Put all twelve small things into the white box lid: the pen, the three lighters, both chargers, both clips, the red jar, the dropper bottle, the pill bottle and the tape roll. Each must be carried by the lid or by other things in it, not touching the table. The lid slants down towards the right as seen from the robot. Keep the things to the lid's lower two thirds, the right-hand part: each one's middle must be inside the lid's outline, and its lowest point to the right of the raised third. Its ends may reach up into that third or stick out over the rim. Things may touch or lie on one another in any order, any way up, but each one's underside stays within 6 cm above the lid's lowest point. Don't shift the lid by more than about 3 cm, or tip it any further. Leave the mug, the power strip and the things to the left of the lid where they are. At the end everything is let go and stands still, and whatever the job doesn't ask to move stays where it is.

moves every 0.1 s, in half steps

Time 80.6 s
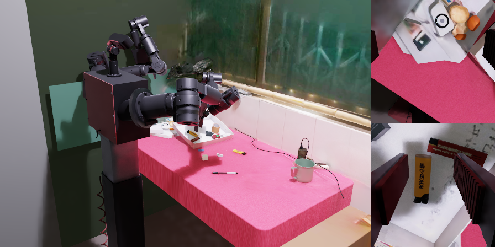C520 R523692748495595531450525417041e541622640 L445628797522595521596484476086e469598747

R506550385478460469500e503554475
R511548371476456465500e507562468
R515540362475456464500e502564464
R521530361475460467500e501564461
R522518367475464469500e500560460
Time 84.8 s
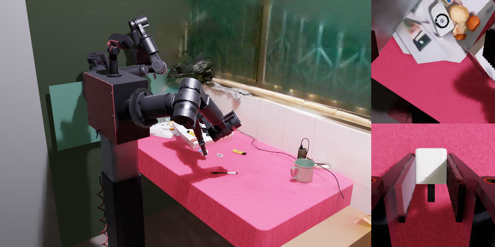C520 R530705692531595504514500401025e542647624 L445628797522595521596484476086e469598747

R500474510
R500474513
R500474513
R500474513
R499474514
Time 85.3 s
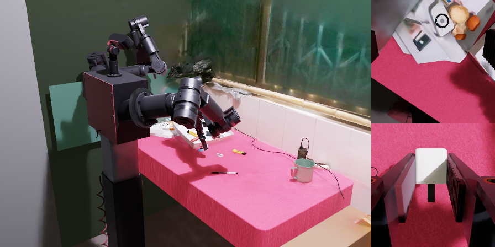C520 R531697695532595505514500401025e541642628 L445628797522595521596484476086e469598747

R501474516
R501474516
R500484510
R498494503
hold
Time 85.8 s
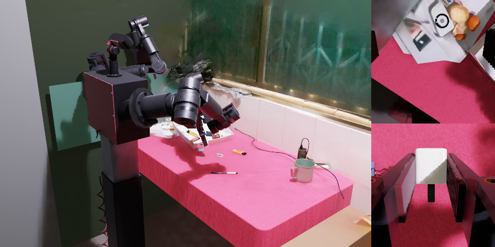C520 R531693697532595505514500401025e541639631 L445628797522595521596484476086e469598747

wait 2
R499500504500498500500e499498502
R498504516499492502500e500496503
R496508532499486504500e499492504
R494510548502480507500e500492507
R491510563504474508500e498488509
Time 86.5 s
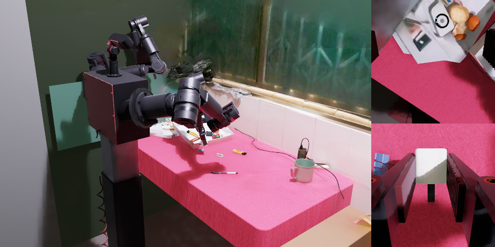C520 R530695705527596509527501404025e540638632 L445628797522595521596484476086e469598747

R490512574504470508500e496484512
R489514582504466508500e494482515
R488512593508462509500e495480516
R490510597510462507500e495478516
R492506601512462507500e494476518
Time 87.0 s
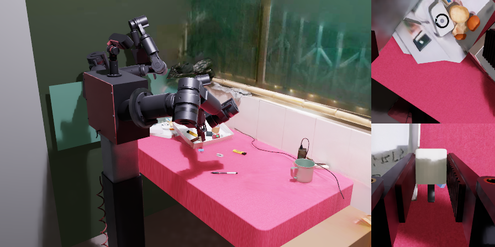C520 R527698728515596522559509420025e539633636 L445628797522595521596484476086e469598747

R494502602514462505500e494476518
R498500600515464504500e492476517
R502496598519466502500e494476515
R506492596520468500500e495476514
R510492590520470497500e492476514
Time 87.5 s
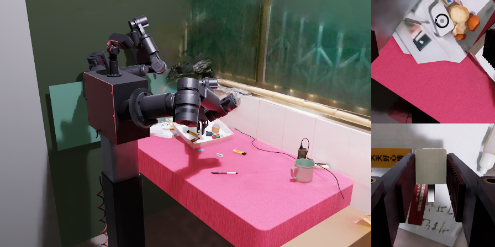C520 R527698754503591540583520448025e538627640 L445628797522595521596484476086e469598747

R516490582518474496500e492476514
R516488572518478493500e492478514
R519486562516482492500e494482511
R518488553515484494500e494484508
R517490540511490496500e495486506
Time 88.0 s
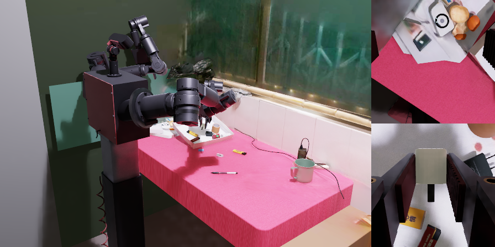C520 R531695771500584554593520468025e536622642 L445628797522595521596484476086e469598747

R514492528508494496500e495490506
R507496518505496496500e498494503
R502500507e499496502
hold
hold
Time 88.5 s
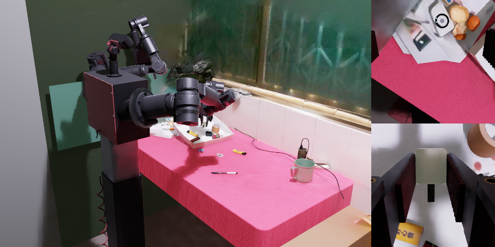C520 R533693775500582557594520471025e536621643 L445628797522595521596484476086e469598747

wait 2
R499506502
R500510503
R499518504
R500526507
R498528509
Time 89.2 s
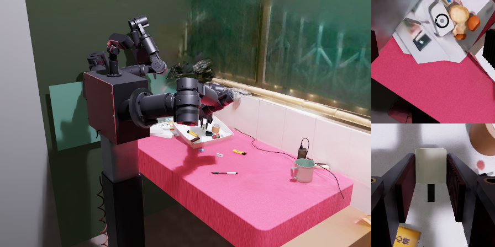C520 R533698776500583556594520471025e534621644 L445628797522595521596484476086e469598747

R498528509
R498522506
R498516503
R499508502499500502514
R500502500499500502512
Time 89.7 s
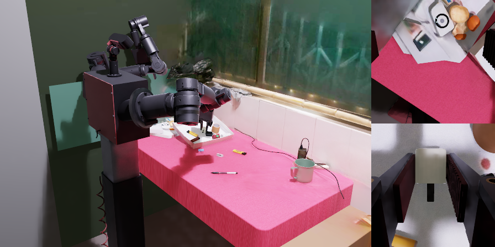C520 R533702777500583556594520471027e530619646 L445628797522595521596484476086e469598747

R500498500500500500510
hold
hold
hold
hold
R499490494
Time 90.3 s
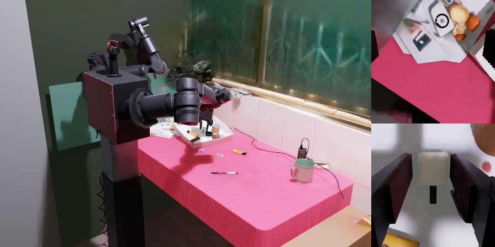C520 R532701777499583557594520472035e531619646 L445628797522595521596484476086e469598747

R501480488
R501476486501500498507
R502478484500500500507
R502478484500498500506
R502476484
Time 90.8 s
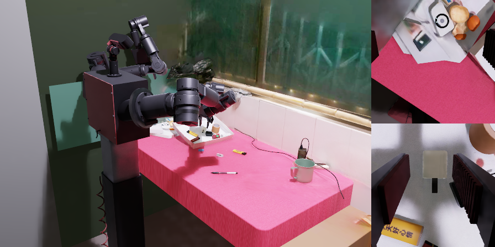C520 R532695774499582557594521471040e537623642 L445628797522595521596484476086e469598747

R503488490
R503486490
R501480486
R500478483
R499476484e526496489
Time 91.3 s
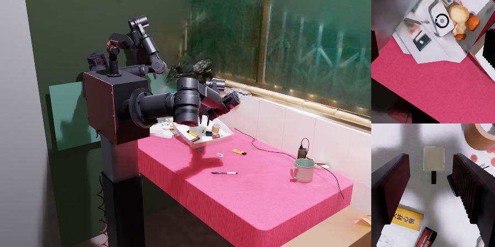C520 R532690771499582557594521471040e541624640 L445628797522595521596484476086e469598747

R502488491e518494493
R502498497
hold
hold
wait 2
R502502497e501500498
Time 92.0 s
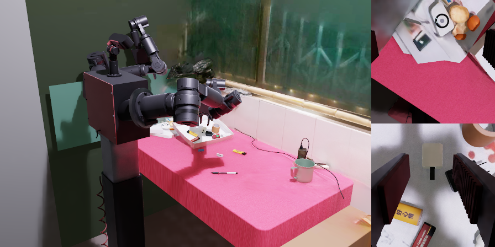C520 R533690769499583556594521471040e543624639 L445628797522595521596484476086e469598747

R510506493498496496500e503500500
R521510488494492491500e502496501
R532514481491488488500e504494501
R540518473491484486500e508494499
R548518469489482484500e512492497
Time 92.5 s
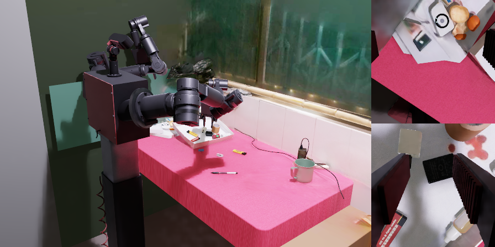C520 R539693764502586551598509482040e544623638 L445628797522595521596484476086e469598747

R556522462486478482500e511490498
R558524456482476481500e510488500
R561524451482474481500e511486498
R562522447482470481500e516488495
R564522441480468483500e516488495
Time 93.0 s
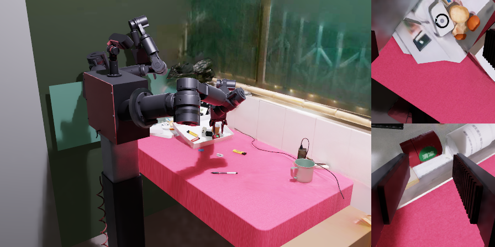C520 R555699751506592538599490510040e548620638 L445628797522595521596484476086e469598747

R562518437478468486500e515486496
R558516436478466489500e514486498
R555514436480466490500e515486496
R552514434479466492500e516486495
R547510433480466493500e514486495
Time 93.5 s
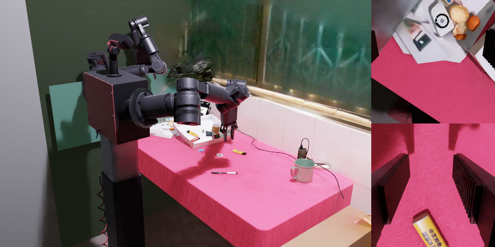C520 R570703734506598521588485546040e551616637 L445628797522595521596484476086e469598747

R543506435482468497500e515488494
R539506437481468498500e512486497
R530504443483470500500e508486499
R525502449487474500500e511490496
R523500452489476502500e512492494
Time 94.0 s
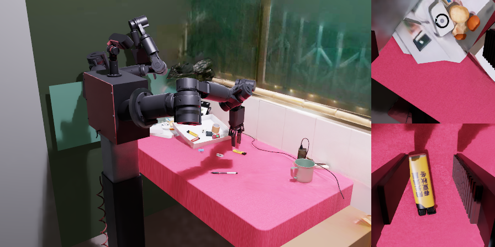C520 R578704719503600508570493571040e554613636 L445628797522595521596484476086e469598747

R519500462490480503500e507490498
R514500468492486504500e503490500
R510498477493490502500e503494500
R505500486497494500500e503498500
R502500494e505500496
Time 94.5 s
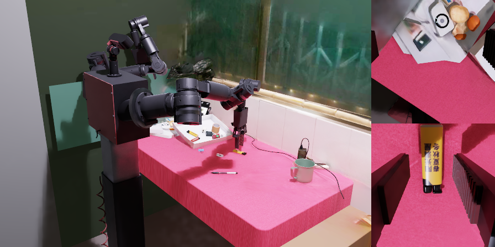C520 R581704713500600503561498579040e556612635 L445628797522595521596484476086e469598747

hold
hold
hold
hold
R502510501
R504520501500498500500
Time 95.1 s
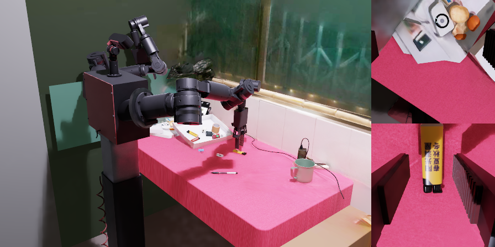C520 R581704713500600503561498579040e556611635 L445628797522595521596484476086e469598747

R503526500
R499528502
R500528500
R498526499
R498518499
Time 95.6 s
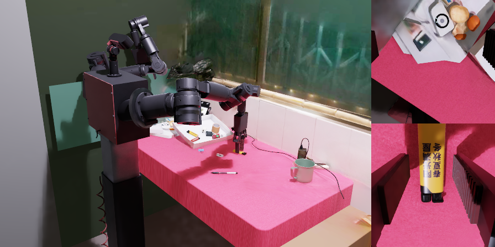C520 R582711713501600502560498580040e554613636 L445628797522595521596484476086e469598747

R500514500
R499514502
R499508502500500500495
R499502502500500500495
R500500500500500500495
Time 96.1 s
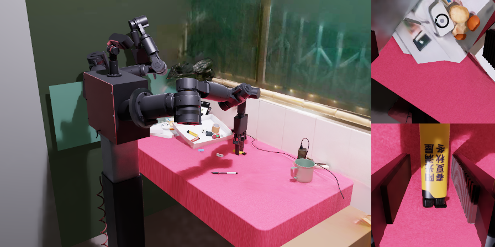C520 R582714712500600502560498580036e553613637 L445628797522595521596484476086e469598747

R500500503500500500492
R500500503500500500492
R500500503500500500492e502504497
R500500500500500500492e504506495
R498500499500500500492e506502495
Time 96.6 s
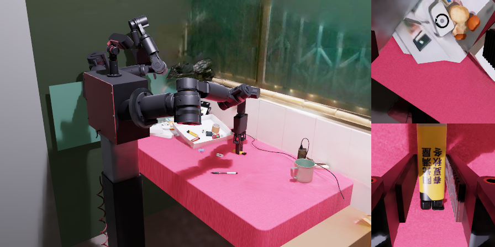C520 R581714713500600502560498580024e553613638 L445628797522595521596484476086e469598747

R501500498500498500492
R502500501500500500492
R500500500500500500495
R498500499500500500495
R500494500500500500506
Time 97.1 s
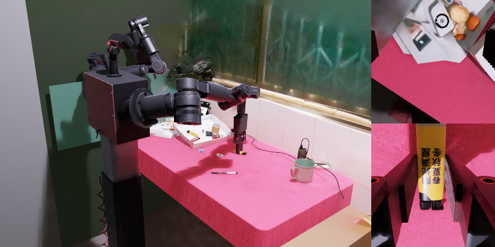C520 R582713713500600502560498580023e553613637 L445628797522595521596484476086e469598747

R500488500
R500486500
R500484500
R500478500
R497474500
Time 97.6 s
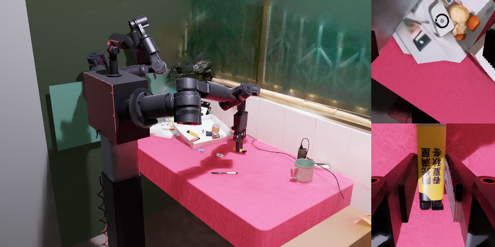C520 R581709713500600502560498580023e554612637 L445628797522595521596484476086e469598747

R496472502
R498472503
R500484500
R500494500
hold
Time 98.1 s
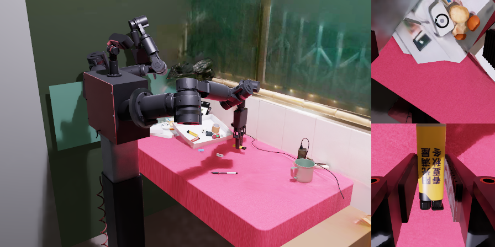C520 R581705713500600502560498580023e555612636 L445628797522595521596484476086e469598747

hold
hold
R491498506502502501500e497502500
R470496523504508501500e490502507
R440494547506514502500e474500518
R412490564509516504500e461500526
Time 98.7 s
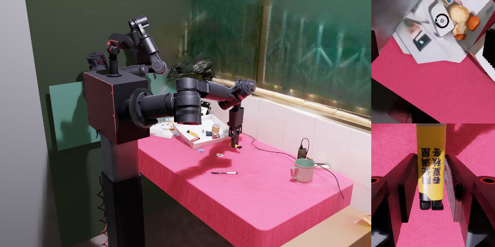C520 R575705717500600504565497576023e553612637 L445628797522595521596484476086e469598747

R386484577512522507500e455502527
R366480583511524508500e449500529
R356478580512524511500e440498530
R348474577513526512500e445502524
R351474566510524513500e446502522
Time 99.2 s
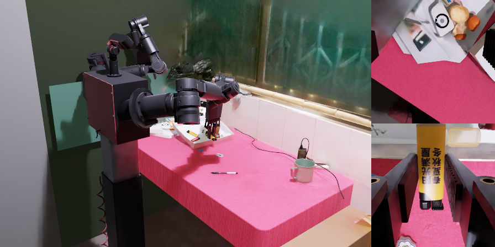C520 R538699739493598517585497553023e539612645 L445628797522595521596484476086e469598747

R362474555509520512500e447498521
R378474544507518510500e455498517
R406478532506512509500e464500511
R442488517504506505500e478500506
R476496505e494502501
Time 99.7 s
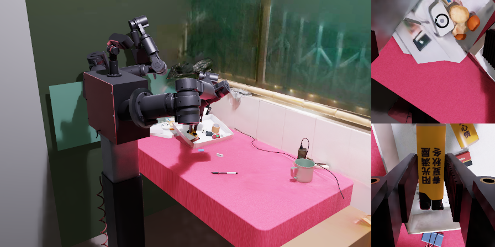C520 R514694747488597523591502542023e529612648 L445628797522595521596484476086e469598747

R495498504
hold
hold
hold
hold
R499512502
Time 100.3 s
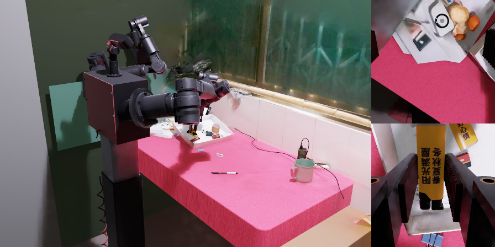C520 R514694748488597523591501542023e529612648 L445628797522595521596484476086e469598747

R499522502
R499528502
R498528503
R499526502
R497524500
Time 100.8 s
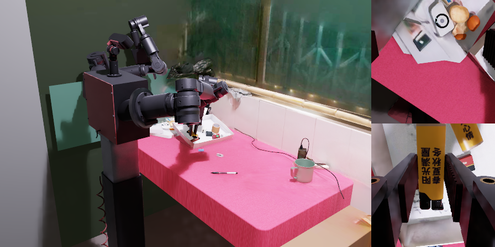C520 R514700749489597523591500542023e527613648 L445628797522595521596484476086e469598747

R497520500
R499516502
R499514502
R499508502500500500514
R500504500499500502513
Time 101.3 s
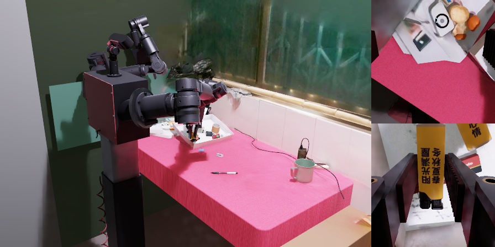C520 R514705749488597523591501542028e526613649 L445628797522595521596484476086e469598747

R500500500500500500511
hold
hold
hold
hold
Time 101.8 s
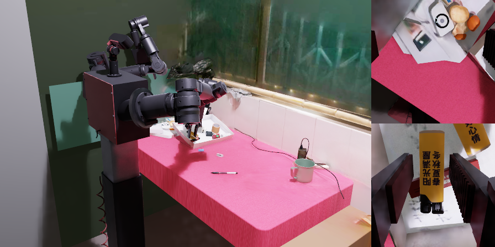C520 R513704750488596524591501542033e526613649 L445628797522595521596484476086e469598747

R501488498
R502478494
R505472494500500500529
R505474494500500500529
R505472494500500500521
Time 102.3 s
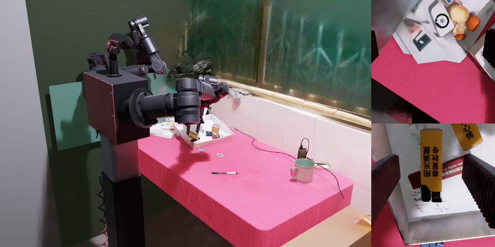C520 R514698748488597523591501542058e529613648 L445628797522595521596484476086e469598747

R502484497500500500506
R502496501
hold
hold
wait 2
R504500495500502500500e505506496
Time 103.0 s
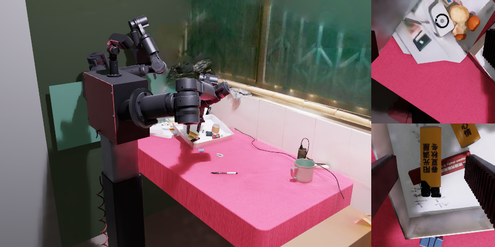C520 R514697748488597523591501541060e530614647 L445628797522595521596484476086e469598747

R512504487496510502500e512512494
R526508472492520504500e517518490
R538514459489530504500e528530483
R551516448486538505500e534538478
R560516440486544505500e536540472
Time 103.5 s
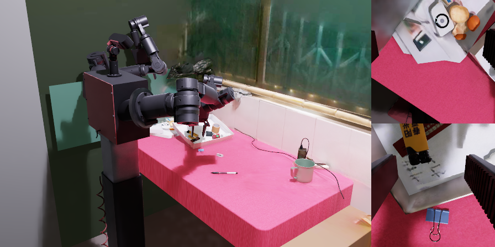C520 R523699738490598517599508515060e535620644 L445628797522595521596484476086e469598747

R570516430485548504500e542546467
R576518422484550501500e539546464
R578518416484554498500e539546461
R575516416485552496500e534542461
R571514418486548495500e530540463
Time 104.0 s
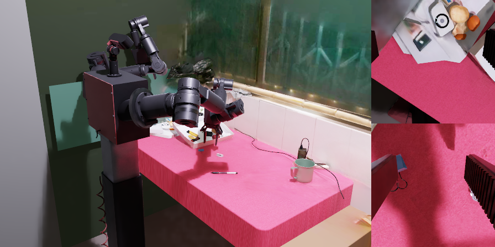C520 R541703717496600507594506466060e545631635 L445628797522595521596484476086e469598747

R564510423488544496500e526534465
R555508433491538496500e524528468
R540506450494528495500e516522475
R524504471495516496500e509512484
R508502489e504504495
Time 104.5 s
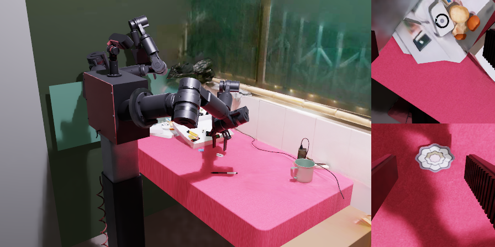C520 R551705705500600500582500442060e549636629 L445628797522595521596484476086e469598747

hold
hold
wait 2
R500508500502494501500
R500518500500488500500
R500526500500492500500
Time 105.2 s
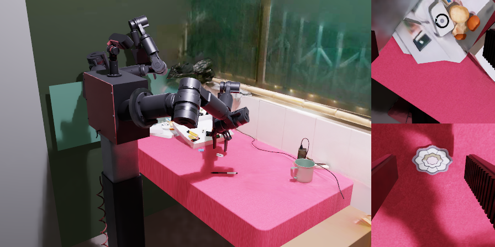C520 R552706705501600501583500445060e550637628 L445628797522595521596484476086e469598747

R500528500
R500530500
R498530499
R498522499
R498518499
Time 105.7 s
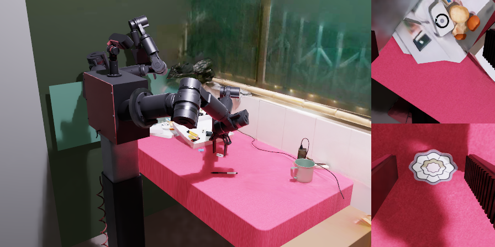C520 R552712705500600501584500445060e549639627 L445628797522595521596484476086e469598747

R500508500500500500495
R500504500500500500495
R500502500500500500495
R500500500500500500492
R500500500500500500492
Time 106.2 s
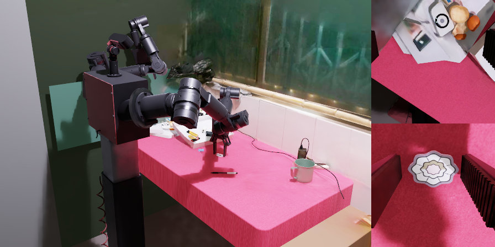C520 R552714705500600501584500445051e549640627 L445628797522595521596484476086e469598747

R500500500500500500492
R500500500500500500492
R500500500500500500492
R500500500500500500492
R500500500500500500492
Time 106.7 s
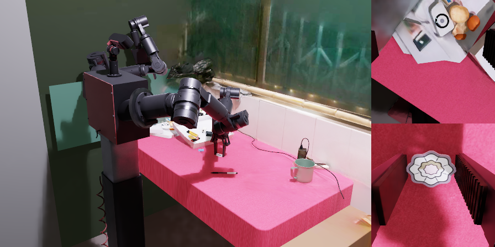C520 R552714705500600501584501445043e549640627 L445628797522595521596484476086e469598747

R500500500500500500495
R500500500500500500495
R500494500500500500506
R500488500
R500488500
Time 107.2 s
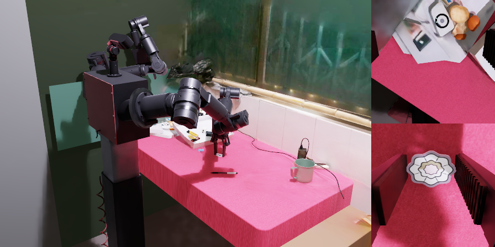C520 R552713704500600501584500446043e549639627 L445628797522595521596484476086e469598747

R500492500
R499484502
R499474502
R500470503
R499470504
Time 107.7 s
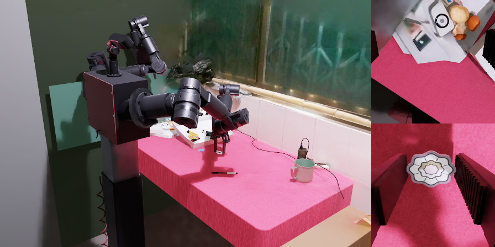C520 R552709704501600500584500446043e549638628 L445628797522595521596484476086e469598747

R497472508
R496474512
R495474514
R493472512
R497484508
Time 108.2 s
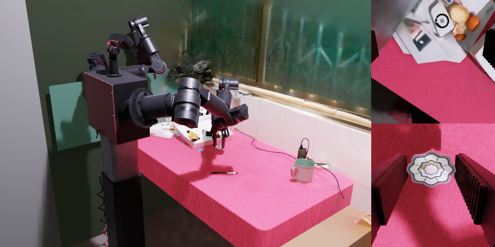C520 R551702707501600501584500446043e549634631 L445628797522595521596484476086e469598747

R500494503
hold
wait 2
R494500515503500500500e496498505
R479500554510502503500e485492514
R458498603524504505500e473484527
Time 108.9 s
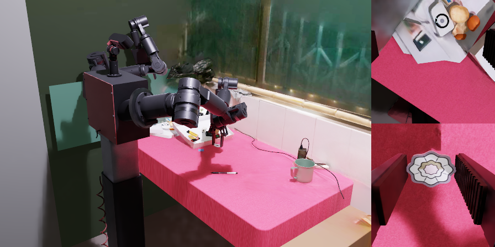C520 R549701712500600504584502446043e547632633 L445628797522595521596484476086e469598747

R439494639530504507500e462478534
R426486660534504508500e452470541
R417478665537506507500e447470541
R415472654536506509500e448470536
R419470632531506508500e452472531
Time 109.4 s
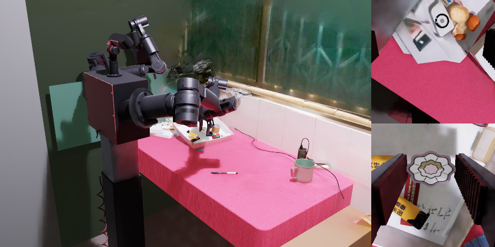C520 R529697755494593537579527445043e535625642 L445628797522595521596484476086e469598747

R436474599524504505500e459476525
R459482559515502504500e474484515
R482492521e488492506
R495498504
hold
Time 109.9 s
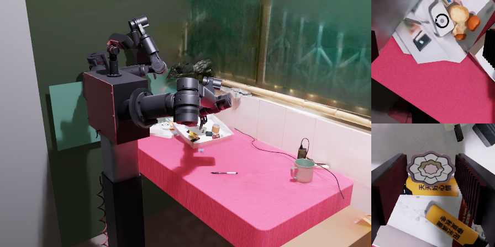C520 R521693766492588546577535447043e530623645 L445628797522595521596484476086e469598747

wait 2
R499512504
R500524507
R500516503
R498516503
R498522506
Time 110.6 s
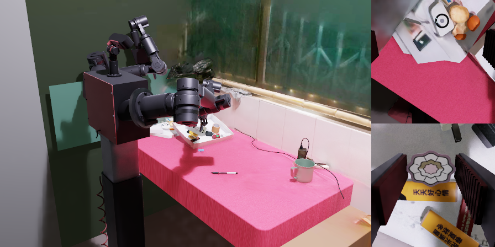C520 R522698767492589546577534447043e529622645 L445628797522595521596484476086e469598747

R498524506
R499522504
R498518503e498484506
R498516503e498482506
R502514504
